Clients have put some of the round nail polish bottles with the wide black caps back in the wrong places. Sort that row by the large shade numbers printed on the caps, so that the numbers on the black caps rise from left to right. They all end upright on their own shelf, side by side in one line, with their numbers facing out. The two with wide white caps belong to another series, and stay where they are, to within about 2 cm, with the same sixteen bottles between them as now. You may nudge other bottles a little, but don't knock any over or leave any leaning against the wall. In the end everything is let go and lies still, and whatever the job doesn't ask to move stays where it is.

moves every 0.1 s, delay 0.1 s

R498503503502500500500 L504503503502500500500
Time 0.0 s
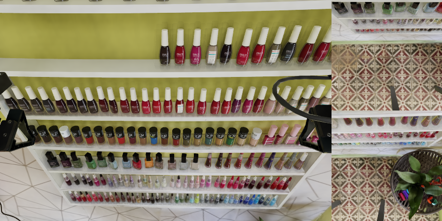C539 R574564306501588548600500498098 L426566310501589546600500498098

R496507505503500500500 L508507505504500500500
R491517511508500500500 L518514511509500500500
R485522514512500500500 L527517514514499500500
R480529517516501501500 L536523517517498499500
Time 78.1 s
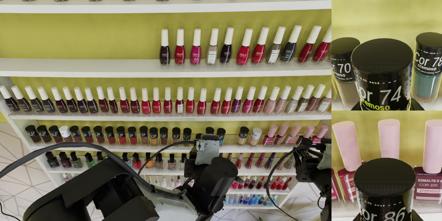C539 R604616344502517598600501497028 L526613350502517599600500498028

L506515514
L507518509499502503490
L505516507
L504514507
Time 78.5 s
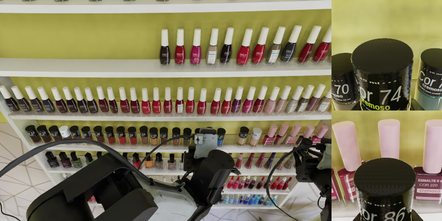C539 R604616344502517598600501497028 L526614352503517598600501497028

L504512507
L504512507
L503511508
L501506509
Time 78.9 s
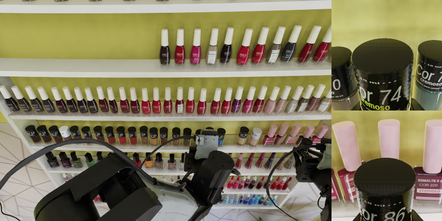C539 R604616344502517598600501497028 L527617353503518598600502496028

L501503514
L501503519
L501507517
L501511512
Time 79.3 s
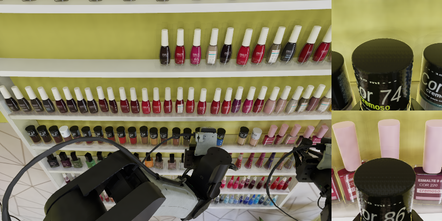C539 R604616344502517598600501497028 L527619358503517598600502497028

L502510506
L503507503
L503502502
L502501501
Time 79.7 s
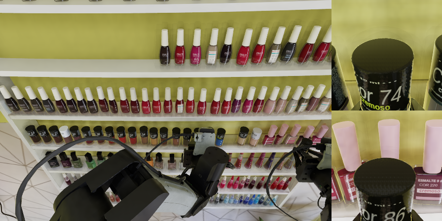C539 R604616344502517598600501497028 L527621359503518598600502497028

L501501501500500499514
L501501501500500499505
hold
hold
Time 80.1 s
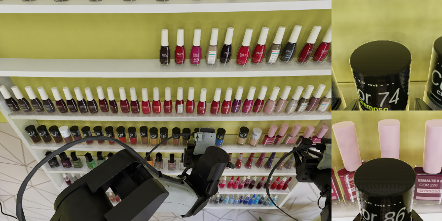C539 R604616344502517598600501497028 L527621359503517598600502496033

L500503500
L500503500
hold
R498500500 L501498498
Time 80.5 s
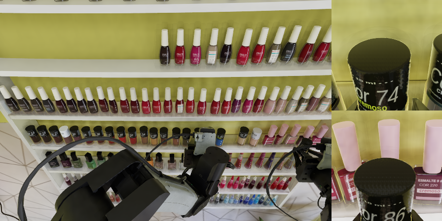C539 R604616344502517598600501497028 L527621359503518598600502496033

R497500500 L502496497
R484500500 L502492489
R470500501 L502488482
R447500503 L500488471
R435500503 L497486461
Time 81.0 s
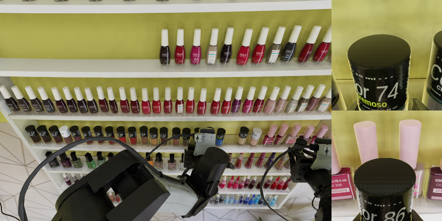C539 R594616344500517599600499500028 L527623357503519598600503496033

R429501502499503502490 L487480455499499499540
R430501502499506502490 L476476455498498498540
R439501502499508502490 L457476463499497497540
R449501501500509502490 L444480469499497497526
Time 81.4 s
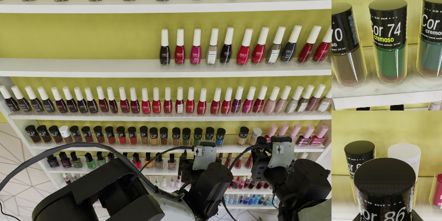C539 R564615346494518598600499506028 L522621344505522597600504494084

R470500501500510502490 L447487478499498498514
R484501500500509502490 L455490487
R498502501499508502490 L473491492
R502503501499506502490 L486492493
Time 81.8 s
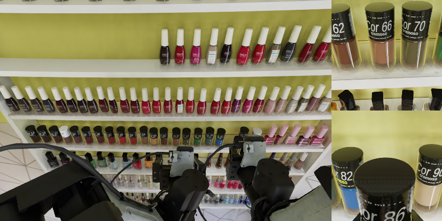C539 R554615346499517599600498501028 L508620340502523597600503498098

R503502501499504501490 L494491494
R501502501500503501490 L495490494
R499502501 L494490494
R498502501 L494490494
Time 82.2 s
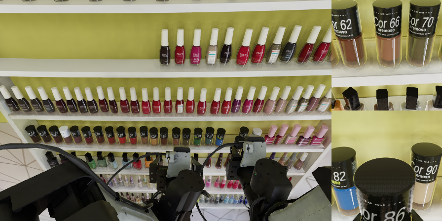C539 R555615346502517599600498498028 L507620339503524597600503496098

R499502501 L496491496
R500502501 L498495498
R500502501 L498500499
R499502501 L499501499
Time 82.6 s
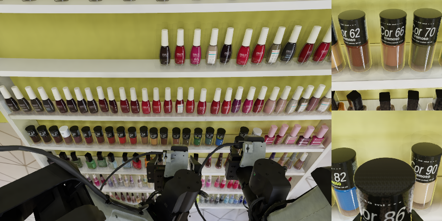C539 R555615346503517599600499497028 L506617338503523597600502496098

R499502501
R499503501
R499502501
R500502501
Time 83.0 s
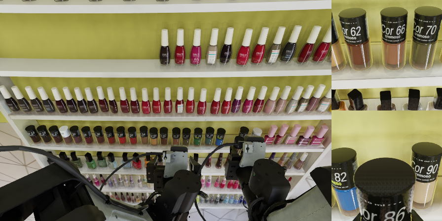C539 R555615346503517598600499497028 L506618338503523597600502496098

hold
hold
hold
R500499505
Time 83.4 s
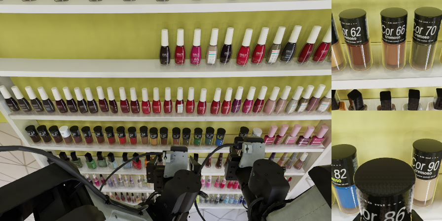C539 R555616346503517598600499497028 L506617338503523597600502496098

R501500508
R502502516
R502504522
R502505520
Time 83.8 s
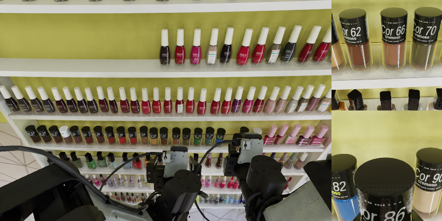C539 R555615351503516599600500497028 L506617338503523597600502496098

R502505514
R504504507
R504504503
R504503501
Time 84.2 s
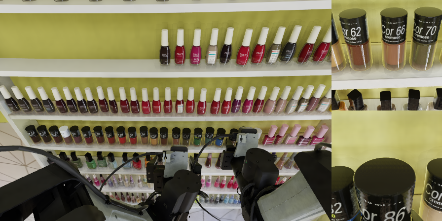C539 R554616354503516599600500497028 L506617338503523597600502496098

R505503500
R505503500
R505503500
R504503503
R502502506
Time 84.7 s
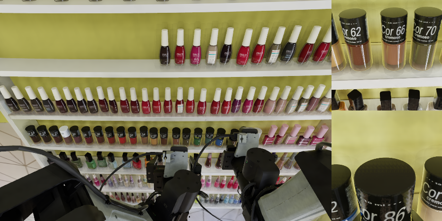C539 R555616354503517599600500497028 L506617338503523597600502496098

R501504512
R501505516
R501509514
R501511510
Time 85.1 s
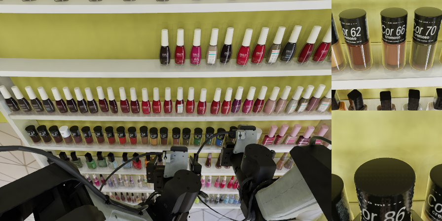C539 R555618359503517599600500497028 L506617338503523597600502496098

R501509505
R502504503
R502501501
hold
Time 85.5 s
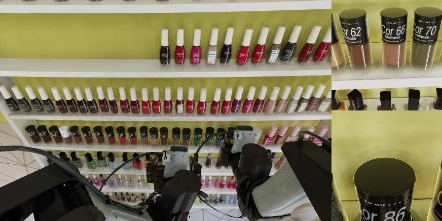C539 R555620361503517598600500497028 L506617338503523597600502496098

R501501500500500500514
R501501500500500500505
hold
R501501500500500500495
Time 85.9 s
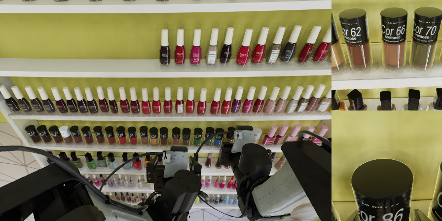C539 R555620361503517598600500497033 L506617338503523597600502496098

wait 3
R500498498
R500496496
R500493487
R500489478
R500487466
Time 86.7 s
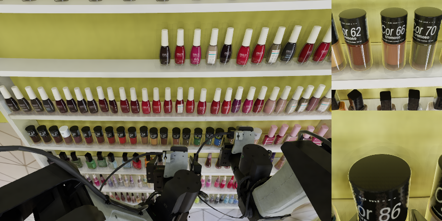C539 R556622358503519598600500497032 L506617338503523597600502496098

R499483460
R497484458500500500540
R497487459497500500540
R496486467497500500540
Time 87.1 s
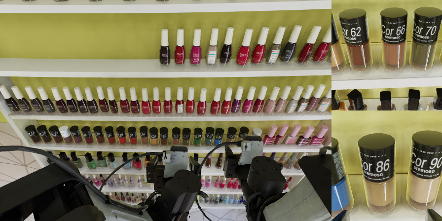C539 R557618346503521598600499497071 L506617338503523597600502496098

R495487473498500500527
R496491482499500501515
R497495488
R497498492
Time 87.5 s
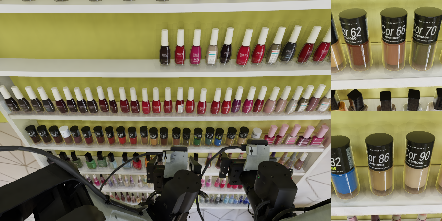C539 R556615341503522598600499498097 L506617338503523597600502496098

R497500492
R497499492
R497499494
R498498497
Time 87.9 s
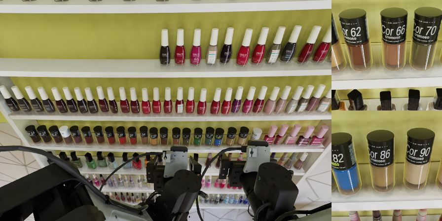C539 R555615340502522597600500498097 L506617338503523597600502496098

hold
hold
hold
hold
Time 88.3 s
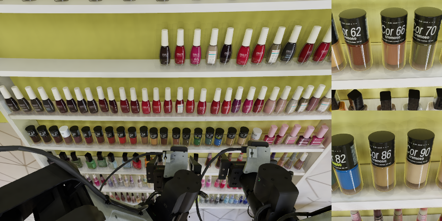C539 R555615339503522597600500497097 L506617338503523597600502496098

hold
hold
hold
hold
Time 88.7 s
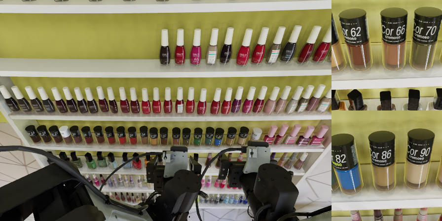C539 R555615339503522597600500497097 L506617338503523597600502496098

hold
hold
hold
hold
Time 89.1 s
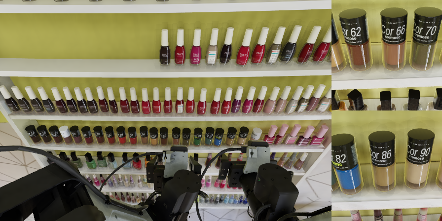C539 R555615339503522597600500497097 L506617338503523597600502496098

hold
hold
hold
hold
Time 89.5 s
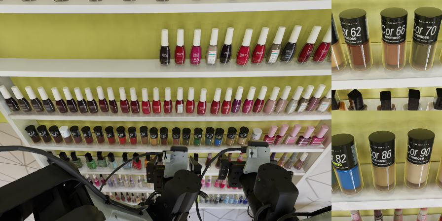C539 R555615339503522597600500497097 L506617338503523597600502496098

done
